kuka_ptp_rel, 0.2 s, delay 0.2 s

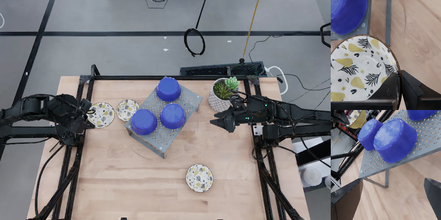R joints -4 39 34 -23 -1 46, 32 -186 231, 10 89 -45, 66 -40 -64, 66. L joints 14 29 46 -71 5 46, 9 312 201, 2 -59 -80, -81 46 -36, 4. Camera -300 -5 1033, 42 2 -91, 1 -100 -1

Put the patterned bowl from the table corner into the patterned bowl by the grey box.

R: PTP_REL {A1 -0.14, A2 0.01, A3 0.01, A4 -0.02, A5 -0.12, A6 0.09}
R: GRIP(66.2)
L: PTP_REL {A1 7.22, A2 6.79, A3 -5.72, A4 12.56, A5 4.25, A6 5.57}
L: GRIP(0.0)
